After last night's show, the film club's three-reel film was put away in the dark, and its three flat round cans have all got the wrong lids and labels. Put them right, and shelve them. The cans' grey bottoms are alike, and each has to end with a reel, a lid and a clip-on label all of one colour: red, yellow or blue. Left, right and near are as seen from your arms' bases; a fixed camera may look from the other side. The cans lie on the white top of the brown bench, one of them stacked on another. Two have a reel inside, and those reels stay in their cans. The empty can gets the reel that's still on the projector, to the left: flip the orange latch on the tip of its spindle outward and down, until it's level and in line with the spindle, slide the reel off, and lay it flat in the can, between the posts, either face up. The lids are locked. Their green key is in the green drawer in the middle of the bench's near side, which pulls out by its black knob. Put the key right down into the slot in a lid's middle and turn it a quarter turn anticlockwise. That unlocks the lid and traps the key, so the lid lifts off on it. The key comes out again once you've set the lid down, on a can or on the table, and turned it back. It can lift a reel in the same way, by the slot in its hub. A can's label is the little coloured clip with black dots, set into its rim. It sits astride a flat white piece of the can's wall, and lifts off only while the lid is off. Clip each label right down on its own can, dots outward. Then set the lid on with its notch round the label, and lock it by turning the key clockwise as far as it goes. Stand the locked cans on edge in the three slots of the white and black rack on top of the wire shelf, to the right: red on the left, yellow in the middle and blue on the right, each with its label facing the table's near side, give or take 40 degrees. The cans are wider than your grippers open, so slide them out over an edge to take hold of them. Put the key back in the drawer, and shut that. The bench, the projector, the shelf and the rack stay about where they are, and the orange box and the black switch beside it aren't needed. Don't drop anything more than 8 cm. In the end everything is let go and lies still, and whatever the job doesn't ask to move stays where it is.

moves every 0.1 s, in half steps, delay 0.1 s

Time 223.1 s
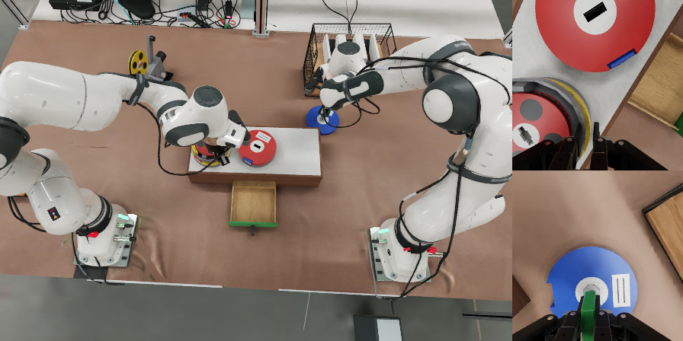C566 R574766432502600500553499585014e614626351 L471743367500600499546499411016e380611327

R507514490499516504490 L496498502
R507514490499516504490 L496498502
R507514490499516504490
R507514490499516504490
R507514490499516504490
R507514490501516503490
R506492492499512502490 L497498501502500501483
R504470493497508501490 L497498501502500501483
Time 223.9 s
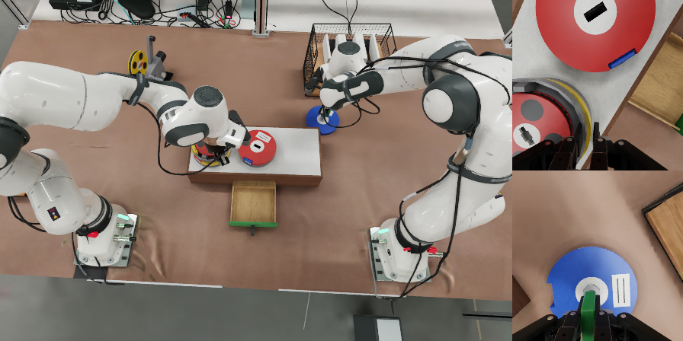C566 R574766432502600500553499585014e614625351 L471743368500600499546499411016e380611327

R503440495497506498490 L497498501500500500484
R502410497495502497490
R502390501
R503374499
R505370496
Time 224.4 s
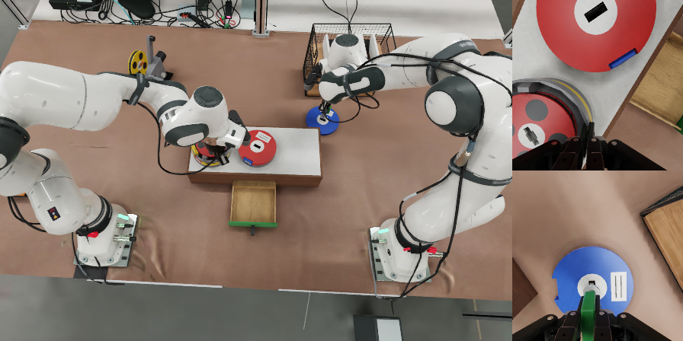C566 R573759432504600497552500586014e614624349 L471743368499600500545500411004e380611327

R507374490
R509378489
R512380489499506504490
R514384490499506504490
R543386497500506507490 L499476497
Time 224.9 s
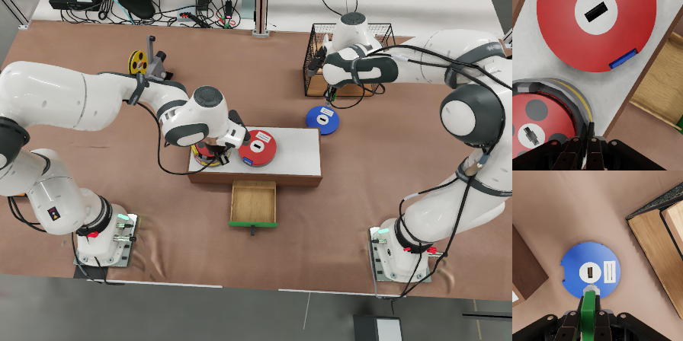C566 R574740433506600498551498586014e617619340 L471743368499600500545500411004e379611327

R572388504499506509490 L498452496
R594412510501508510490 L517442497500504500496
R603436511499510512490 L537438496500506500496
R595458508499510512490 L554444495500510500496
R587474503499508512490 L577462493497516501496
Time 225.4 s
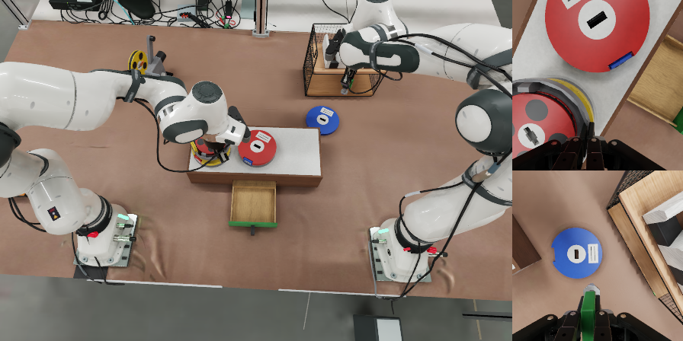C566 R588726438506600499550497586014e622615334 L472737368500600501545501411004e377611325

R580480498499508512490 L595480494497520501496
R579480497501508513490 L610494494496522502496
R557478494501508513490 L596508497497518505496
R533476491502508511490 L601516500496520507496
R509476487502508511490 L606516503498522506496
